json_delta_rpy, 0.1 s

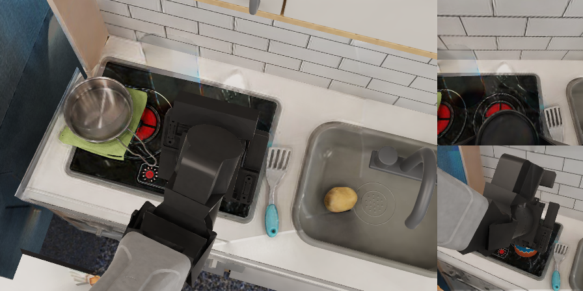R 358 -46 56, 75 0 -66, 0 -100 0, 74. Camera 164 -102 814, 27 7 -96, 26 -97 0

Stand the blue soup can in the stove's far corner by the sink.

{"arm": {"position": {"x": -0.4, "y": 0.2, "z": -0.6}}}
